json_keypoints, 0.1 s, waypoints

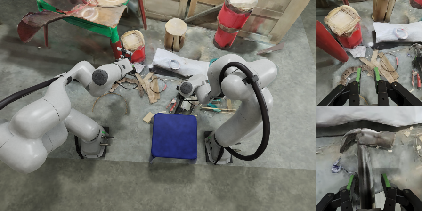R 350 -202 24, 36 -14 -92, -36 -93 0, 61. L 359 181 327, 64 -21 -74, -31 -95 0, 30. Camera -232 3 1274, 35 0 -94, 4 -100 2
{"right": {"points": [307.3, -185.2, 135.4, 364.5, -164.4, 24.4, 335.4, -239.5, 24.5]}, "left": {"points": [282.4, 206.4, 416.0, 351.3, 157.3, 327.3, 366.8, 205.0, 327.1]}}

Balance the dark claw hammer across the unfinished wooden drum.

{"right": {"points": [306.2, -182.0, 131.1, 361.4, -162.1, 19.7, 334.3, -233.7, 19.7]}, "left": {"points": [282.8, 205.4, 416.2, 351.7, 157.0, 327.1, 367.0, 204.6, 327.1]}}
